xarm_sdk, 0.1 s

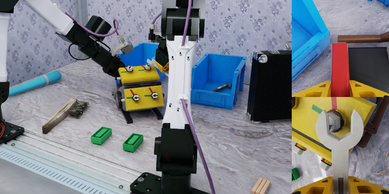R 345 -82 161, -12 35 -93, 94 -25 -21, 14. L 417 111 86, 56 -51 -65, -68 -74 0, 16. Camera -575 -594 513, 78 49 -39, 53 -85 -1
right.set_servo_cartesian([345.1, -82.1, 161.2, -167.1, -17.4, 71.1])
right.set_gripper_position(126)
left.set_servo_cartesian([417.1, 111.4, 86.2, 179.9, -49.1, -42.5])
left.set_gripper_position(146)

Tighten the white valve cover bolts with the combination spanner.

right.set_servo_cartesian([344.9, -81.9, 160.1, -167.1, -17.4, 71.1])
right.set_gripper_position(0)
left.set_gripper_position(0)
